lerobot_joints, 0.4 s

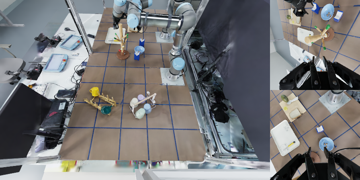R joints 118 -81 87 -87 -103 154, 428 -71 279, -4 -26 -96, -81 57 -12, 53. L joints -90 -99 -77 -75 64 162, 637 121 429, 30 -44 -85, -18 85 -50, 34. Camera 447 1137 1015, -2 -49 -87, -100 -1 3
{"right_j1.pos": 117.6, "right_j2.pos": -80.5, "right_j3.pos": 86.6, "right_j4.pos": -87.1, "right_j5.pos": -103.2, "right_j6.pos": 154.1, "right_grip.pos": 60, "left_j1.pos": -90.2, "left_j2.pos": -99.2, "left_j3.pos": -77.0, "left_j4.pos": -74.6, "left_j5.pos": 63.8, "left_j6.pos": 161.6, "left_grip.pos": 39}

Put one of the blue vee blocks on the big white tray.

{"right_j1.pos": 122.8, "right_j2.pos": -70.5, "right_j3.pos": 98.6, "right_j4.pos": -85.4, "right_j5.pos": -116.1, "right_j6.pos": 148.7, "right_grip.pos": 61, "left_j1.pos": -90.2, "left_j2.pos": -99.2, "left_j3.pos": -77.0, "left_j4.pos": -74.6, "left_j5.pos": 63.8, "left_j6.pos": 161.6, "left_grip.pos": 39}
